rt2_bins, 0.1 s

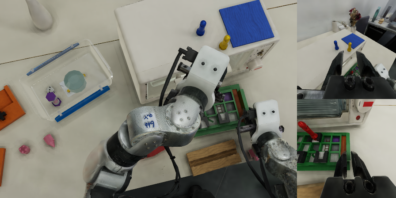R 265 -258 27, 78 -1 -63, -1 -100 0, 9. L 341 -153 252, 69 -60 -39, -65 -76 2, 28. Camera 142 16 819, 25 -5 -97, -21 -98 0

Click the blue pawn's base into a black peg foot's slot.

0 128 128 128 128 128 128 255 132 128 128 128 127 130 165
